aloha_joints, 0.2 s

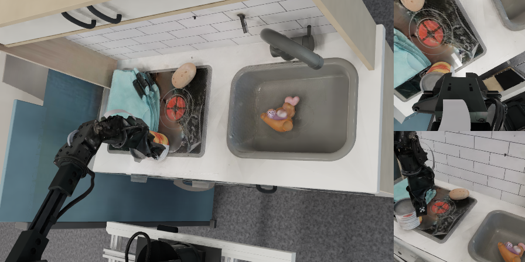R joints 14 -5 38 1 57 47, 233 47 134, 1 1 -100, -57 -82 -1, 24. Camera 146 -501 770, 14 57 -81, 9 -82 -56
[0.237, -0.090, 0.658, 0.021, 0.988, 0.815, 0.49]

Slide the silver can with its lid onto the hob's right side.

[0.299, -0.117, 0.664, 0.012, 1.002, 0.882, 0.45]
